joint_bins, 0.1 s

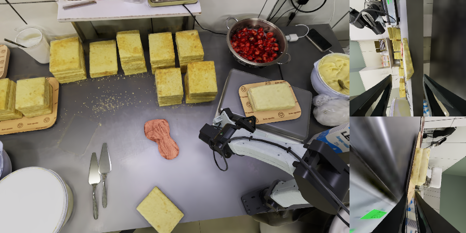R joints 31 98 52 -62 74 14, 283 -358 129, 42 -87 -27, 18 -21 96, 16. L joints -132 134 56 -74 -71 -62, -13 88 16, 90 -41 -15, -12 9 -99, 63. Camera 142 4 798, 34 -13 -93, -31 -95 1

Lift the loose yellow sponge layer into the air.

128 128 128 128 128 128 44 134 125 124 142 123 141 149
